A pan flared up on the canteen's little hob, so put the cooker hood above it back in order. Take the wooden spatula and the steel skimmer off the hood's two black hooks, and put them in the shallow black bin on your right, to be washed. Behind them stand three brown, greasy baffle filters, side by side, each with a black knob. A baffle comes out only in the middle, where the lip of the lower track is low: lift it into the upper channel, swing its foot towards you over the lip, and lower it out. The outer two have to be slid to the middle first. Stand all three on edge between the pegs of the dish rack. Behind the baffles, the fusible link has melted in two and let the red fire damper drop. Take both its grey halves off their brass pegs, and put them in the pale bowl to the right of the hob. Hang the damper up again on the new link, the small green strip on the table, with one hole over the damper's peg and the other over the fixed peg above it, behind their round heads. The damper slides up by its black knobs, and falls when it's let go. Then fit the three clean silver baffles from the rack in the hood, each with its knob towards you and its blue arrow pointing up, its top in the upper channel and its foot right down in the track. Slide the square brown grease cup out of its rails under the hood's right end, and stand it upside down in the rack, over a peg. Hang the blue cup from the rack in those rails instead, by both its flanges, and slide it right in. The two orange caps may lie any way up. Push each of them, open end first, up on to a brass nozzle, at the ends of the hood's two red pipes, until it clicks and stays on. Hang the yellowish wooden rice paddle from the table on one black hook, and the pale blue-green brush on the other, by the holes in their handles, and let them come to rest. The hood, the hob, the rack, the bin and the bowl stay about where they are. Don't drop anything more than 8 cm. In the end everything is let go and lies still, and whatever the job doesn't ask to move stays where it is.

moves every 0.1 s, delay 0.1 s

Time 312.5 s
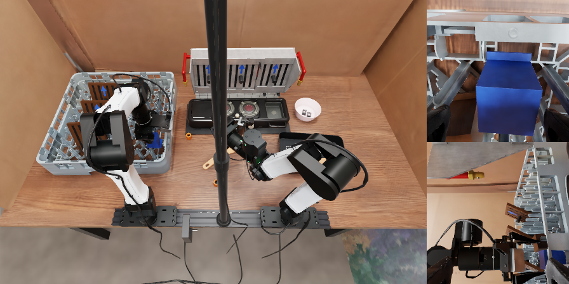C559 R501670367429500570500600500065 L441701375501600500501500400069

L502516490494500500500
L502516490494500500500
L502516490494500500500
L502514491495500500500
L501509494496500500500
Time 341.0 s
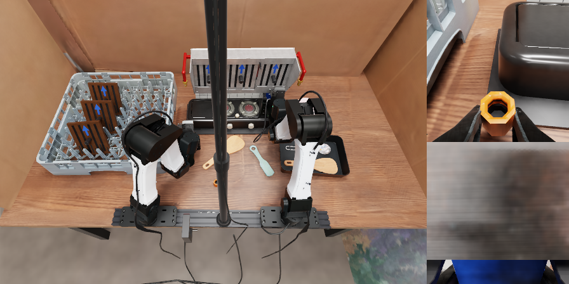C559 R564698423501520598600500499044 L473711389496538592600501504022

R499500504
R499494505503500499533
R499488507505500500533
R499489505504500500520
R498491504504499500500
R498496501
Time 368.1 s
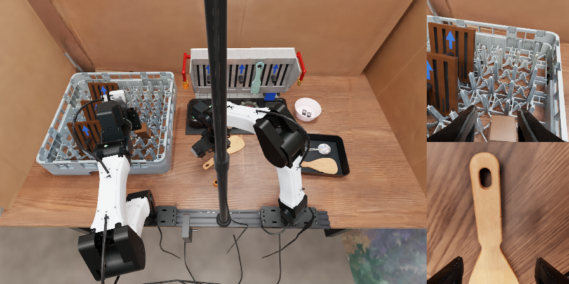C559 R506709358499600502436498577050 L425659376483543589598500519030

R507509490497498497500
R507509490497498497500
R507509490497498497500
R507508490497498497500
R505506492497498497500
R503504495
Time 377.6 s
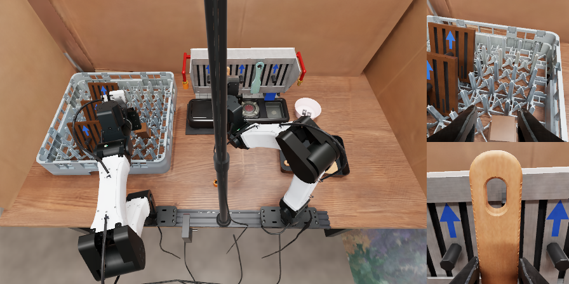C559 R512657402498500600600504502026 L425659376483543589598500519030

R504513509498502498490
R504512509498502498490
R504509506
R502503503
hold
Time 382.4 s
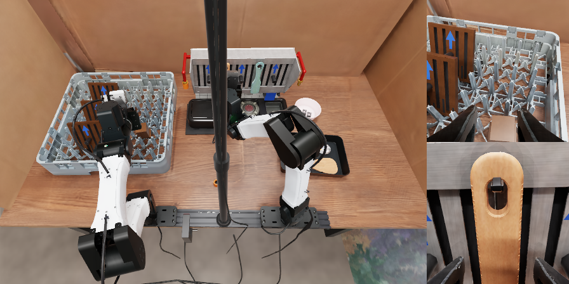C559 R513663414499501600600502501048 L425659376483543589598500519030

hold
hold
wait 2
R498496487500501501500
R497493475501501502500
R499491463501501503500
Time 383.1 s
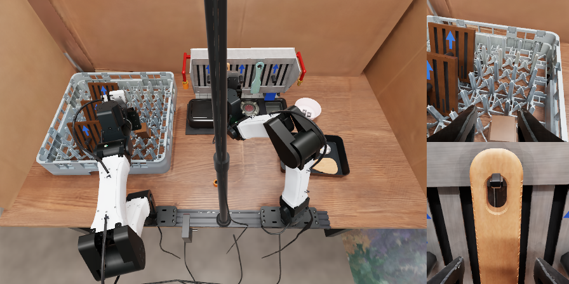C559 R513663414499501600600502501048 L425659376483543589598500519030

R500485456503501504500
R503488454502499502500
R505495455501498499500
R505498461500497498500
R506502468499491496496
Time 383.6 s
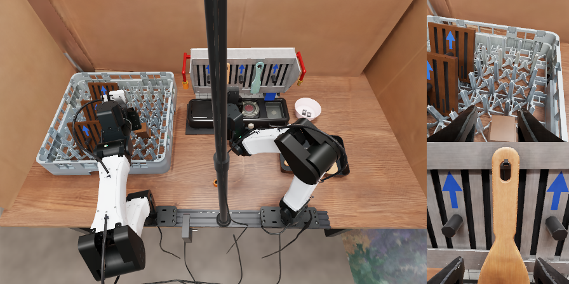C559 R512664396494503600600500506048 L425659376483543589598500519030

R508506473498486494500
R505510474497479493500
R502512474496476493500
R500513473497473494500
R497512470497471495500
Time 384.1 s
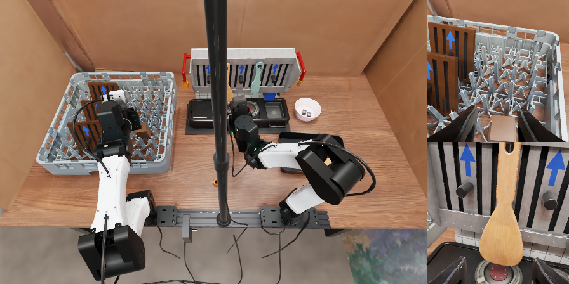C559 R517669384477510597597494524045 L425659376483543589598500519030

R496513468497470496500
R495512466497469496500
R495513465497469496500
R496513463497468496500
R496514462497468496500
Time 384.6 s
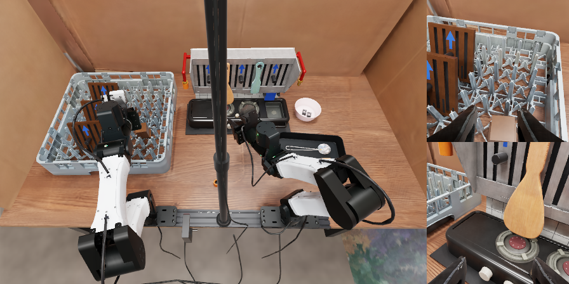C559 R521676373449519584584493553045 L425659376483543589598500519030

R496514460498468496500
R496514460498467496500
R497513461499467495500
R497512463500467495500
R497509465502467496500
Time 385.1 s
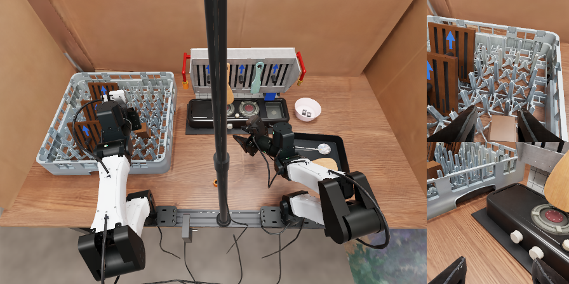C559 R525683363428530563565496576045 L425659376483543589598500519030

R497506466504467497500
R497504468506467498500
R495504467509467500500
R494504468511467502500
R493505468511470503500
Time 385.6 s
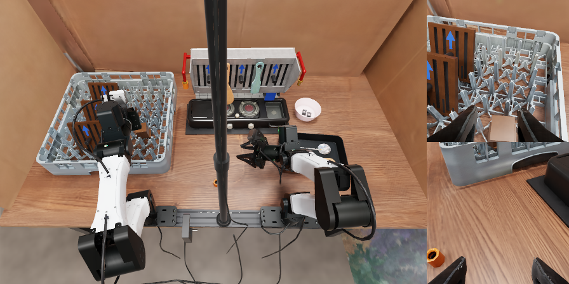C559 R526695346413542525531508595045 L425659376483543589598500519030

R493505470513473505500
R494504475513477505500
R490505478513477505500
R487504482513477506500
R486502486512480505500
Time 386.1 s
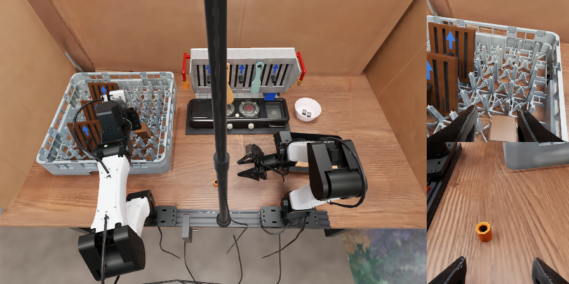C559 R526701333409541499504509599045 L425659376483543589598500519030

R488504492510487505500
R490506496507493505500
R492508496503497504500
R494508491498498503500
R494507490495499502500
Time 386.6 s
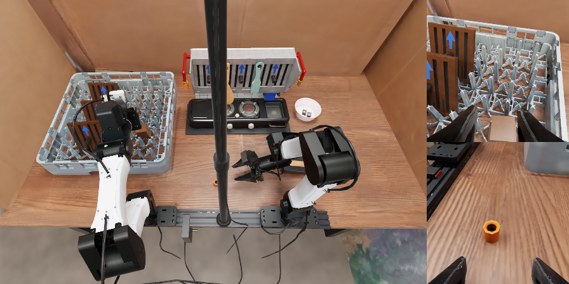C559 R522706331409541490487497599045 L425659376483543589598500519030

R494506491495500502500
R495506491494500502500
R496507490493500501500
R496506491494499501500
R496503492495499502500
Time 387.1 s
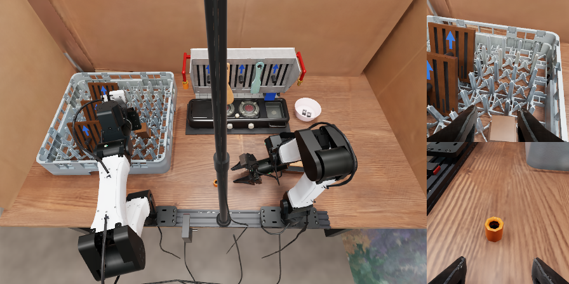C559 R521709330409540490488498599045 L425659376483543589598500519030

R497501493496499502500
R497500493496499502500
R497499493496499502500
R497499494497498502500
R498498495497499502500
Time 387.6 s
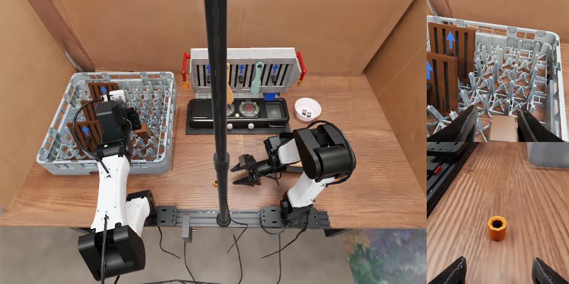C559 R521710329409540490488499599045 L425659376483543589598500519030

R498498497
R499498498
hold
hold
hold
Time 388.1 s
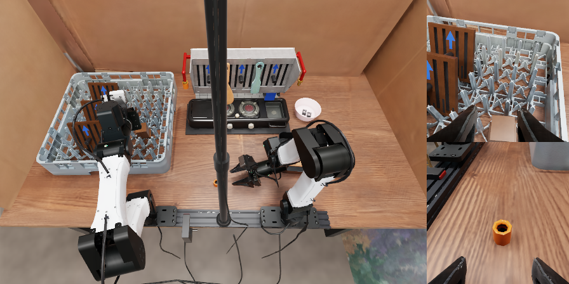C559 R520710328408538488488502599045 L425659376483543589598500519030

hold
R494506500
R487512499
R484517496496502498500
R485520493491503496500
R486521495489505495500
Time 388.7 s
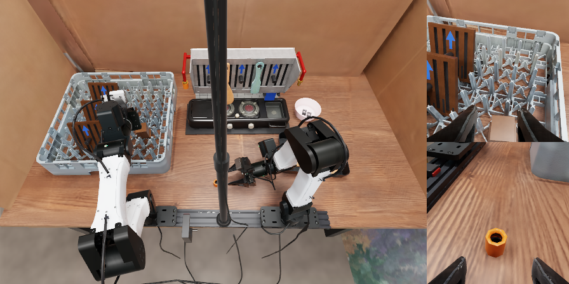C559 R515712328407535489485491598045 L425659376483543589598500519030

R487521497489506494500
R492517498490506494500
R493515500491506494500
R492513502495505495500
R491513502496504495500
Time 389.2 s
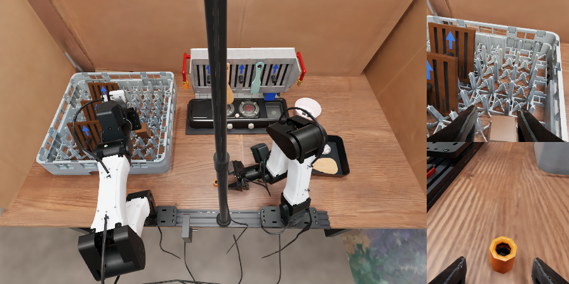C559 R510716326407535488486497599045 L425659376483543589598500519030

R495511503496504495500
R496509504497504496500
R494508505500504497500
R493509505500503497500
R493510504499504496500
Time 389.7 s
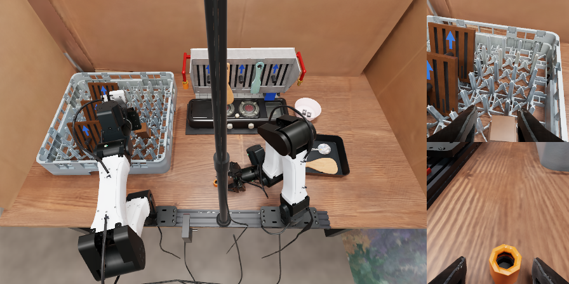C559 R507718326407535487486500599045 L425659376483543589598500519030

R494508506500504497500
R496506507500504497500
R498506507500504497500
R498504508501503498500
R499504507501503498500
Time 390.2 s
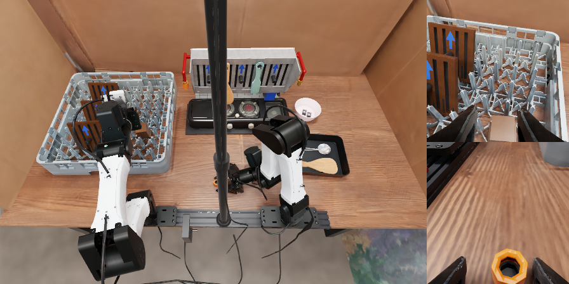C559 R505720325408536487487502599045 L425659376483543589598500519030

R499504507502503498500
R499504507502503498500
R499503507502502498500
R499502505
R499500504
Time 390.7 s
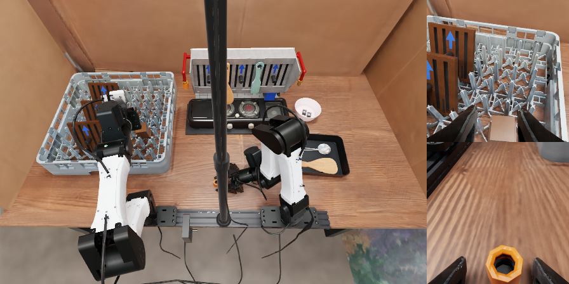C559 R505721326408538489489502599045 L425659376483543589598500519030

R499499503
hold
hold
hold
hold
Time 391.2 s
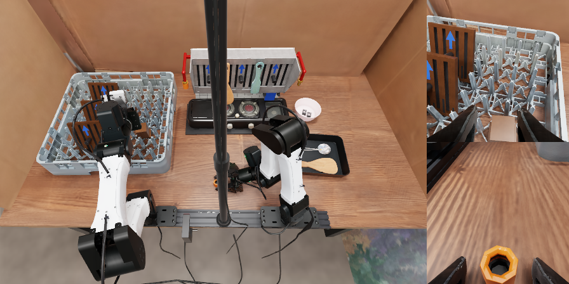C559 R505721327408539489489502599045 L425659376483543589598500519030

hold
hold
R500499501500500501464
R500499500500500501464
R500499500500500501484
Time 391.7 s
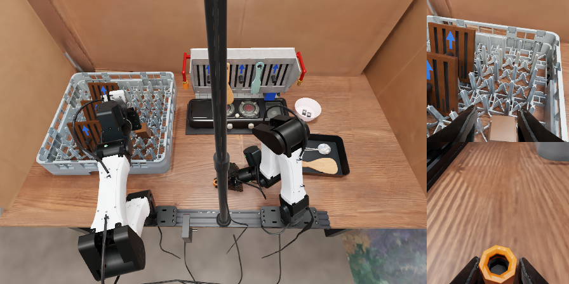C559 R505721327409539489489502599026 L425659376483543589598500519030

R500499499500500501487
R500500499500500500487
R501501498499500500487
R504493494497500499490
R507485489496500498490
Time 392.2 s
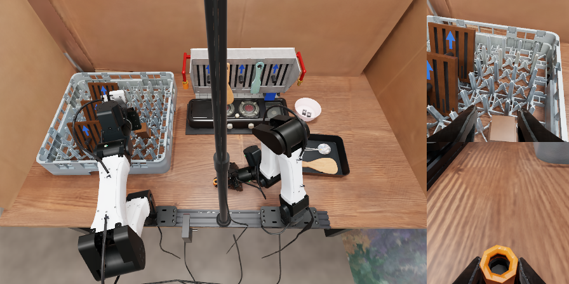C559 R505721327408539490489501599023 L425659376483543589598500519030

R502472496499500500490
R496465505503500503490
R495475507503500503490
R496486506502500503490
R497494503
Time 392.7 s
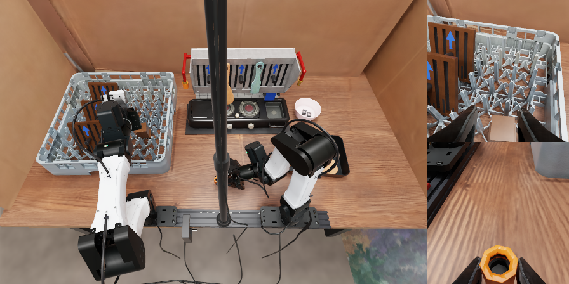C559 R505712326409539490490502599023 L425659376483543589598500519030

R498496502
R498496502
R498496502
R498497501
R499497500
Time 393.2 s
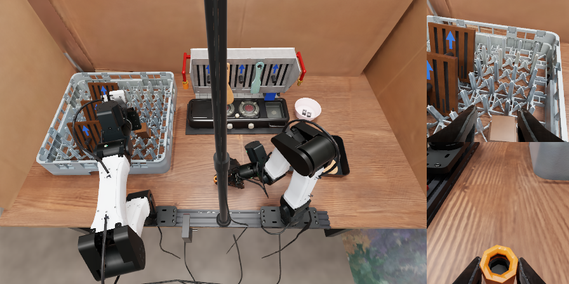C559 R505712327408539490490502599023 L425659376483543589598500519030

R499498500
R499498500
hold
hold
hold
